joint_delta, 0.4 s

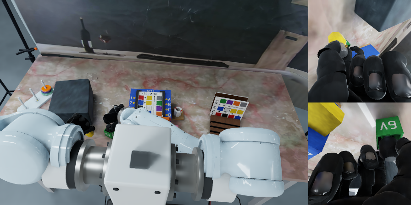R joints -65 -83 24 -85 -72 11 29, 344 190 60, -26 38 -89, -91 -41 9, 25, tips -29 -121 202, -5 -158 189, -7 -127 124, 12 -123 117, 18 -112 91. L joints 111 6 -49 -117 73 23 29, 283 269 108, 20 -19 -96, 73 -63 27, 14, tips -2 133 207, 11 146 193, 4 121 123, 13 120 110, 28 119 94. Camera -191 -32 915, 64 2 -77, 7 -100 3

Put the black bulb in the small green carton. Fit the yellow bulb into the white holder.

R498497498514499498489475t500500500i499499501m500500500 L500500500500500500500486t500500500i500500500r500500500
